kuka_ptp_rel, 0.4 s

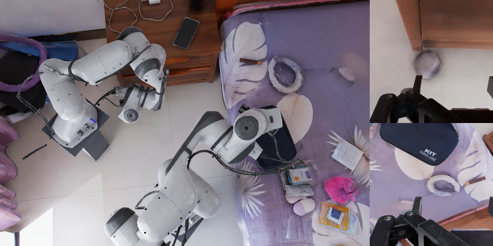R joints -4 -63 -6 -161 -2 126 -9, 349 -356 834, 47 1 -88, -1 100 0, 89. L joints -24 76 0 -123 132 135 -28, 285 278 123, 41 39 -83, 70 -71 1, 89. Camera -189 -431 2303, 23 18 -96, 61 -79 0

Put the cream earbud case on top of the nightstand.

L: PTP_REL {A1 1.36, A2 4.56, A3 0.83, A4 4.47, A5 1.81, A6 0.16, A7 -0.38}
L: GRIP(88.8)
